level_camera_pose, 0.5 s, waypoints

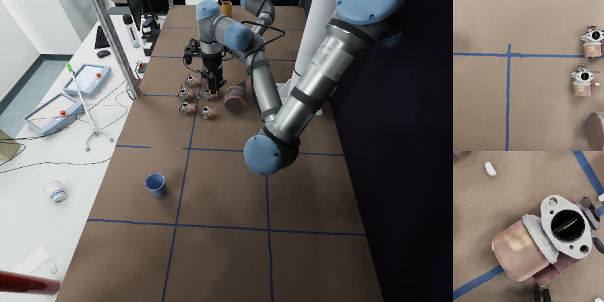R -69 996 1152, 0 100 0, -84 0 55, 7. L -61 665 784, 0 100 0, 4 0 100, 78. Camera 1017, -1 83 56, 100 1 0
R483749538500600500416500555007 L485666446500600500504500600078

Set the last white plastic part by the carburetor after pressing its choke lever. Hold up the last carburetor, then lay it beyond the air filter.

R483750538500600500416500554032
